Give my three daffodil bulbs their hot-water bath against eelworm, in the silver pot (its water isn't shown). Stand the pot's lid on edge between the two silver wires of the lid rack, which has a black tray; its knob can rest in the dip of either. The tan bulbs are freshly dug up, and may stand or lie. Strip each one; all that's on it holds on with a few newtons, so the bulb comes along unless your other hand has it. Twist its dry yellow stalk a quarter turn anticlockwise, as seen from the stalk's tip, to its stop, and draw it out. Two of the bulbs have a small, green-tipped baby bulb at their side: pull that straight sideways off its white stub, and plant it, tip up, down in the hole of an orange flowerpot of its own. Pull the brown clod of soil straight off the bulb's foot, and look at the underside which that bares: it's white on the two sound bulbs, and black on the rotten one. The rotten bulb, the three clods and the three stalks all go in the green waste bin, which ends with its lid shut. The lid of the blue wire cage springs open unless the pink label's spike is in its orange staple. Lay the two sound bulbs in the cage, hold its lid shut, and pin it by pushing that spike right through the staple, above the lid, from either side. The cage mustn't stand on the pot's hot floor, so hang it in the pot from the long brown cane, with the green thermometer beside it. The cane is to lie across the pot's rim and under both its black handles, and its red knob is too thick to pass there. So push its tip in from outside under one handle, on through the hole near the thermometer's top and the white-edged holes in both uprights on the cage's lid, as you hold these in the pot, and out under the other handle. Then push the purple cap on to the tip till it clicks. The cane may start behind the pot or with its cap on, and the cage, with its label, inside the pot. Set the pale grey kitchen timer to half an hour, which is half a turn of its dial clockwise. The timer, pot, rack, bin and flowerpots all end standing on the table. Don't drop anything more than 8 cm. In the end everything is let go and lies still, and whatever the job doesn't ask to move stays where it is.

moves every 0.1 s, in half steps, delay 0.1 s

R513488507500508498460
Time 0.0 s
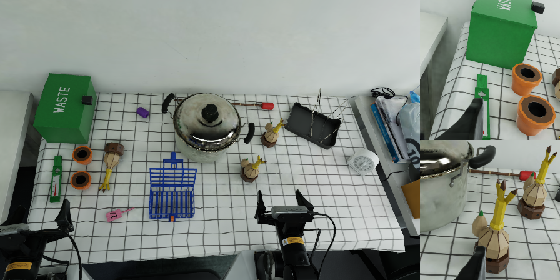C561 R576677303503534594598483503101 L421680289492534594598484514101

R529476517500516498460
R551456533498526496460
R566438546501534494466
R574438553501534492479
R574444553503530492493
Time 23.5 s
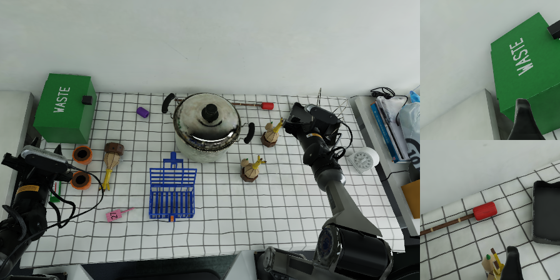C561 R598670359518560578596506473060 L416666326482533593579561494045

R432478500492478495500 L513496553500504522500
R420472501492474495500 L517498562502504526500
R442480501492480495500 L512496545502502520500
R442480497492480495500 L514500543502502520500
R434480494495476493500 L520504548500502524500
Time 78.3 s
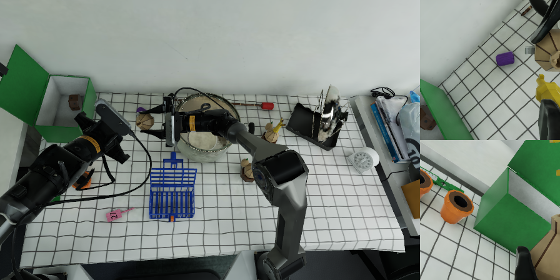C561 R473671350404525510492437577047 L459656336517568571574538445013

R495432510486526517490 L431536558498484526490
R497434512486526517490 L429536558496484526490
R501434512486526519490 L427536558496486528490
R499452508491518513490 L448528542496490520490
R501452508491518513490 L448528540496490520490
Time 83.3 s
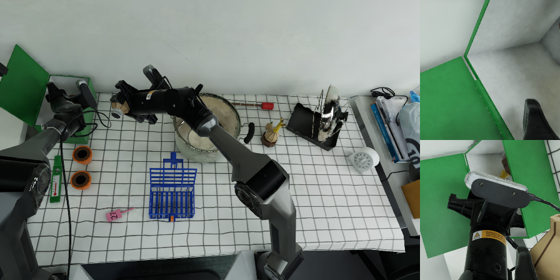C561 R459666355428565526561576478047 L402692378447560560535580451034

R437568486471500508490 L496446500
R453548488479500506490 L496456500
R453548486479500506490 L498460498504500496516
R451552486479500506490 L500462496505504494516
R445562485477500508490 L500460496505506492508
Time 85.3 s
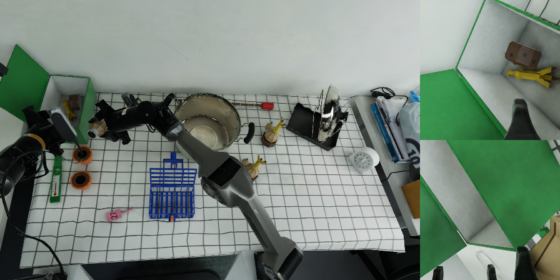C561 R440691349424564506555569453047 L415679349499558581543574448049

L560490439520516476500
L542486462516510483500
L539482465518508483500
R500496502 L537482465518508483500
R500494502 L538482461520508484500
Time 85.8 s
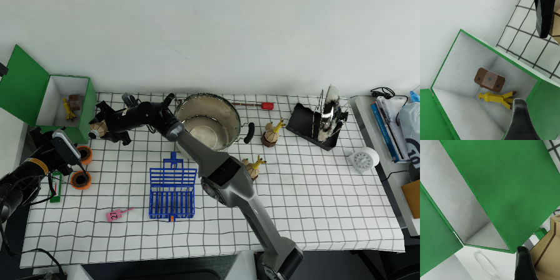C561 R440692349424565505555569453047 L423681339512552584548571449049

R500496502 L533482467517506485500
R500496502 L524480476515504487500
R500496502 L520480482515502489500
R500496502 L515480485515502491500
R500496502 L513480487513502493500
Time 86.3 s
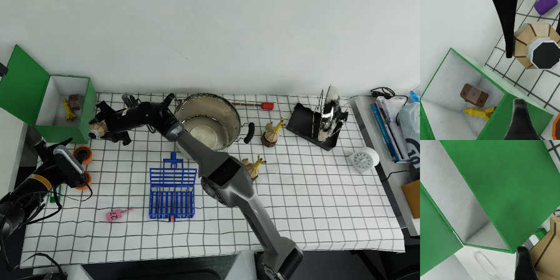C561 R440692349424565505555569453047 L429681332521545587553570451049

R500496502 L511478491512502495500
R500496502 L511480491510500495500
R500496502 L511482491510500495500
L511482491510500495500
L508482495510502497500
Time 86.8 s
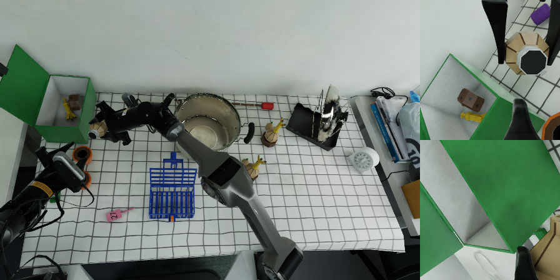C561 R440692349424565505555569453047 L431681329523542588555569453049

L506482501510502499500
L504482502508500499500
L502484502506500499500
L500486502506500499500
L500486502506500499500
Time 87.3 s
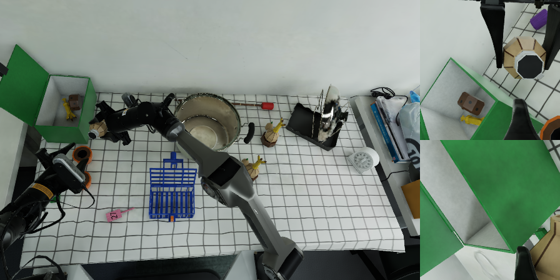C561 R440692349424565505555569453047 L432680328524540589555570454049

L502488502
L500492502
L498496502
hold
hold
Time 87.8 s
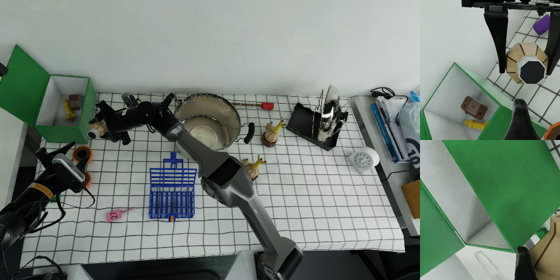C561 R440692349424565506555569453047 L433678328525538589555570455049

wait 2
L503504510
L506506521
L513512539
L517516556496502502500
L518518564
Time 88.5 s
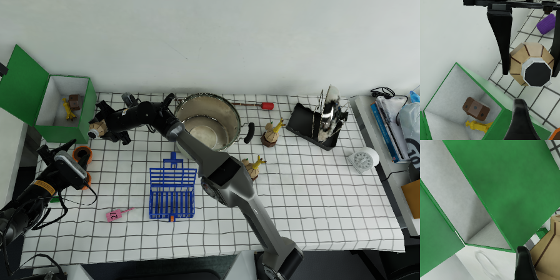C561 R440692349424564506555569453047 L433679332524537590556570456049

L518522564
L515524554
L514524545
L511518533
L510516523494502501500
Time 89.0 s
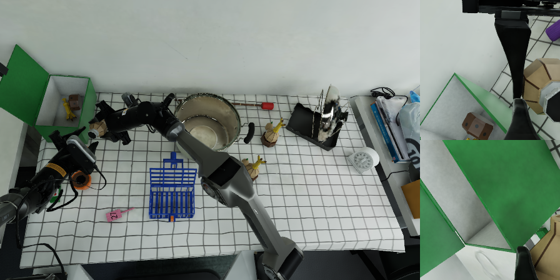C561 R440692349424564506555569453047 L436682343524538589555570455049

L507512515494502501500
L505512508
L506512505
L508512503
L508512503496502500460
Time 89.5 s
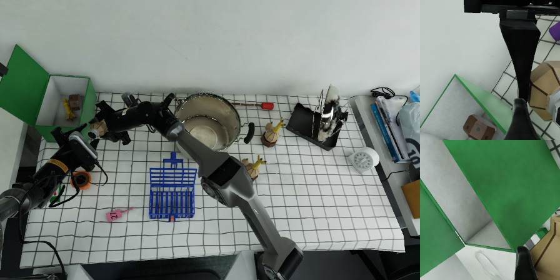C561 R440692349424564506555569453047 L436682345524538589555571455049

L508512503496502500460
L504508502498502500465
R500506496 L500504502498500500475
R501506494 L500502500498500500475
R501506494 L500502500498500500475
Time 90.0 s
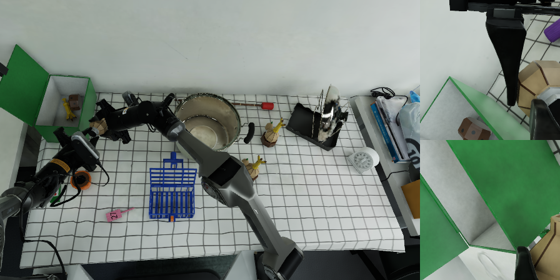C561 R440691350423564507554570453047 L437683345525539589554570454025

R499506494500498498530
R499504494500498498530
R499504494500498498524
R500504498500498500505
R502502502 L502494500
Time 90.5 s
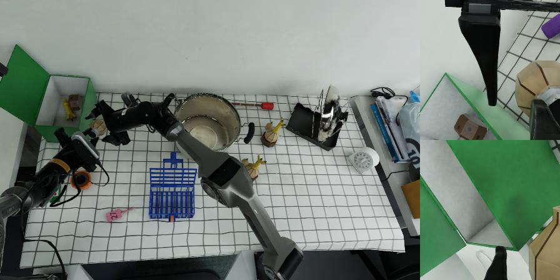C561 R440691349424564506555569453075 L437684345524541588555569452025

R504502504 L502494500
R502502504 L502494500
R512494503 L502496500
R522488502500502500500 L502496500
R538474501 L502496500
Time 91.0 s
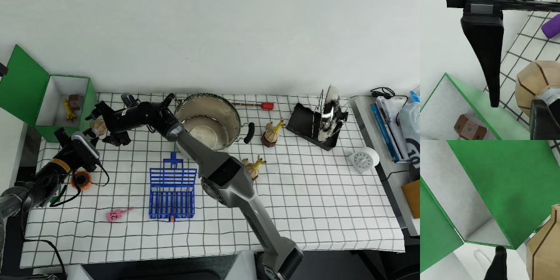C561 R440692348424565505556569454075 L437684345524541588555569452025

R550460504 L502496500
R547458508
R539462509
R546476504506500497474 L487488483498494502490
R558486499509498489474 L475478466496488504490
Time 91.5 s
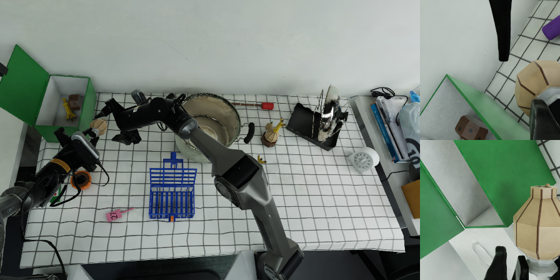C561 R450684346424565505557569455062 L437683345524540588554570453025

R575488497513494485486 L464474453492480503490
R587490498516492481500 L457478446486474501490
R593492496516492479500 L453480446484470499490
R564498500511494485500 L463490461486476497490
R564498498509494485500 L468486475487476491490
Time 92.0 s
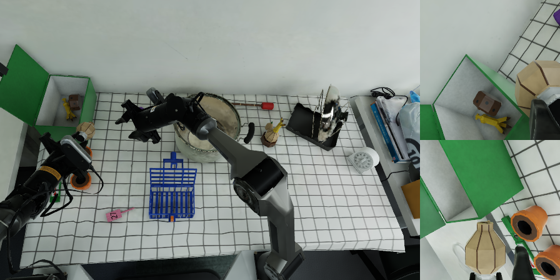C561 R464681345431572507565566463049 L431676337513544589557570457025

R575498497510494483500 L471478485489474487490
R591496496510492479500 L471468491489470483490
R570496500510494483500 L478472496493476487490
R570498500510494483500 L481470508493478483490
R579500497510494483500 L484468517492478479490
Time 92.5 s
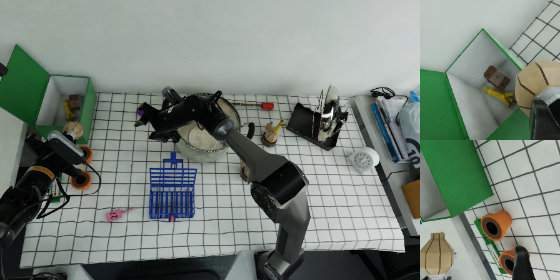C561 R478679344438578508573561470049 L426671334502548588567565463025

R591498496510494479500 L486460525492476475490
R570498500507496485500 L490470517494482481490
R570498498508496483500 L490476517494482481490
R577498493508494483500 L488482521492480479490
R589496492510494481500 L486480527492478477490
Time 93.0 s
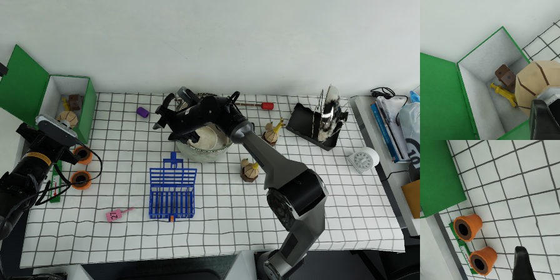C561 R492677342446583511580555476049 L423664338497550586579555471025

R571498496508496483500 L490490519492482479490
R571500494508496483500 L488498517490482479490
R577500491510494481500 L484500519488480477490
R591498488510494479500 L482500523486476475490
R571498492508496483500 L484502517488482479490
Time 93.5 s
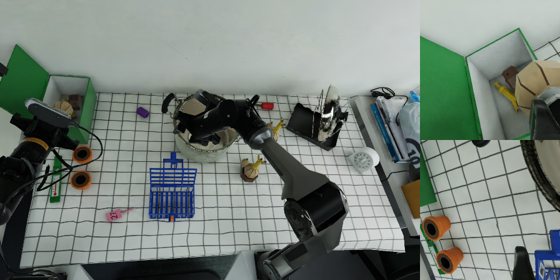C561 R508675340455588514587547483049 L421661343493554584588544480025

R571500490508496483500 L483508515488482479490
R577502487508494481500 L480512516486480479490
R590500482508494479500 L476512520484478478490
R569500488508494483500 L481512514486482481490
R569502486508494483500 L481518514486482481490
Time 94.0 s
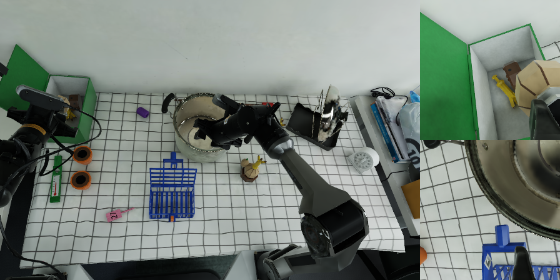C561 R523673337464592518592538489049 L418661347490560579594531488025

R576502483508494481500 L478526518484482478490
R588502478508494477500 L476530522482480478490
R570502484506496480500 L480524516483484482490
R570504482506496480500 L482534521483484482490
R576506477506496478500 L480544526480482480490
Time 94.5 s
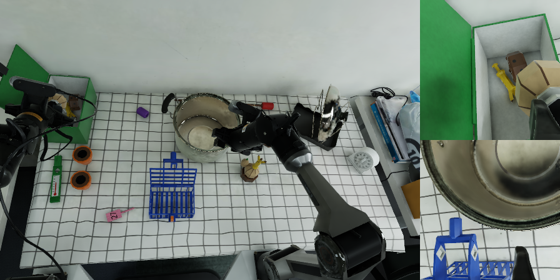C561 R537672333474594522596527495049 L414664351489568573598520495025

R587506472508496475500 L477552532478480478490
R568506480506496478500 L482542521481484482490
R568506480506496478500 L486550517483488486490
R576508477504498476500 L488558519485490489490
R587508470504498472500 L486568523485488487490
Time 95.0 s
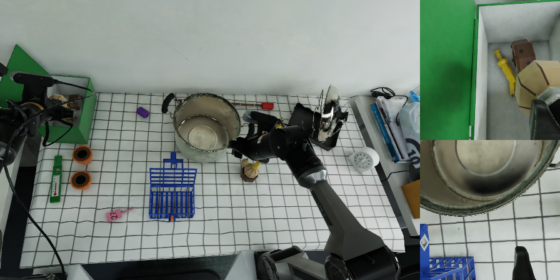C561 R552672327487596527599513499049 L411674357490577563599511502025

R566508478504500478500 L489554515487490489490
R560508479504500480500 L493560509493492491490
R562508479504500480500 L495570506497494494490
R550506484501500484500 L498558502498496496490
R531504495501500488500 L498556498496496496490
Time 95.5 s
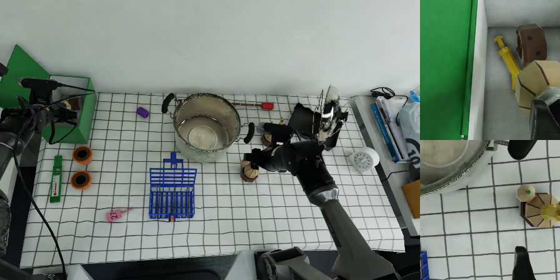C561 R564672322499596529600501500049 L410685360490580559600508505025

R516502499501502494500 L500552496496496496490
R510504501 L500538496498496496522
R508504501 L500526496498496496522
R508504501 L500514496498498498517
R508504503 L501514494
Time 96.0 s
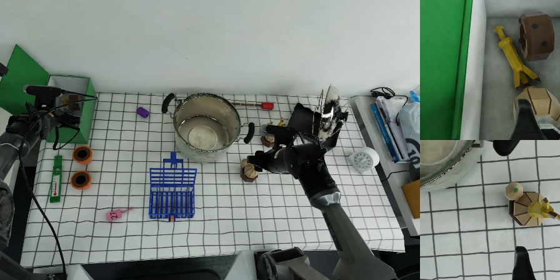C561 R566672322501595530600498501049 L409691360490579560600508506045

R506502503 L501516492494498497500
R504502502 L501516492494498497500
L501514492494498497500
L501496492
L501478492
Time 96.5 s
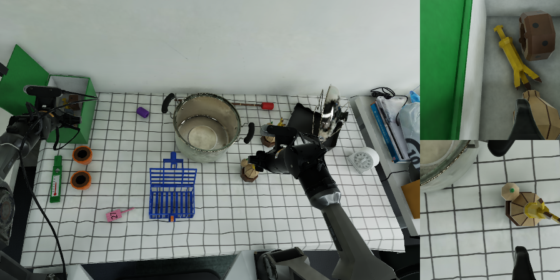C561 R567672322502595530600497500049 L409692360490580559600507506046

L501460494
L500442500
L498438504
L498444504
L498454502
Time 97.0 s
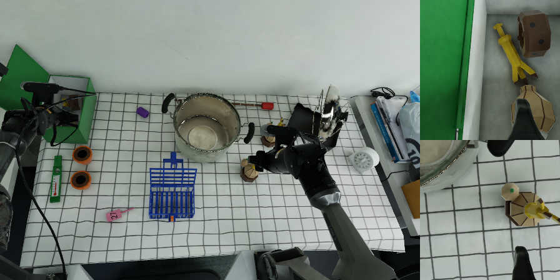C561 R567672322502595530600497500049 L410687359491582557600507506046

L498460502
L498462502
L498462502
L498460502
L496460502
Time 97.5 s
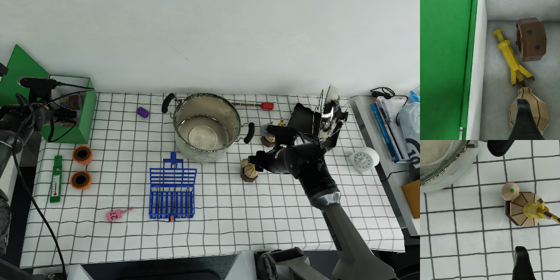C561 R567672322502595530600497500049 L410683359491582556600507506046

L496466502
L496472502
L498476502
L498478502
L498482502
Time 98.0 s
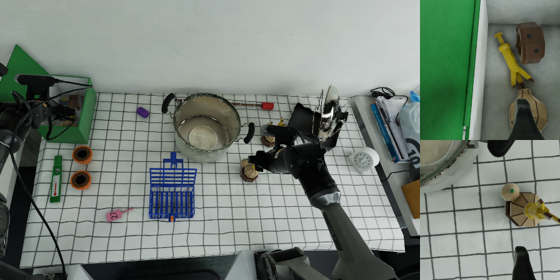C561 R567672322502595530600497500049 L410680359491582557600506507046

L500488502
L500496500
hold
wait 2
R500510504
R499520508
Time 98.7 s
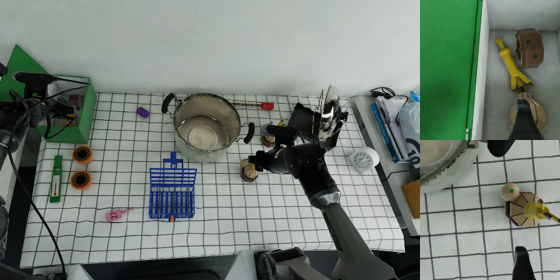C561 R567673322502595530600497500049 L409678359491581558600506507046

R501536516
R500546520
R502554524
R502556526
R502554526
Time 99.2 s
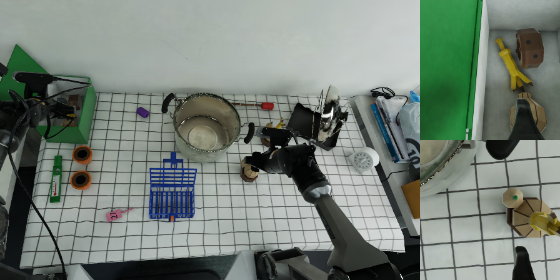C561 R567682325503596529600497500049 L409678359491581558600507507046

R500552524
R500544522
R500538518
R501524514
R499516510
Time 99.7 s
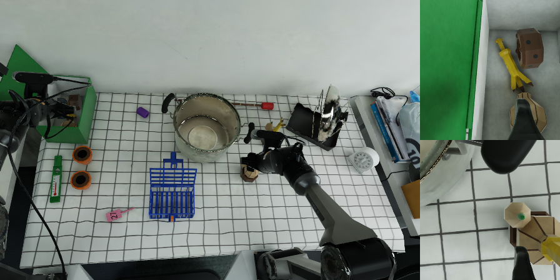C561 R567692329503596529600497500049 L409678359491581558600506507046

R499508506
hold
hold
hold
R500498500500502500460
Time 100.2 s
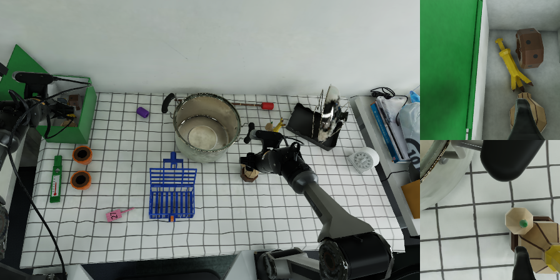C561 R567694330503595530600497500049 L409678359491581558600506507046

R500498500500502500460
R500500500500500500468
R500500500500500500486
R500500498500500500487
R500500498500500500487
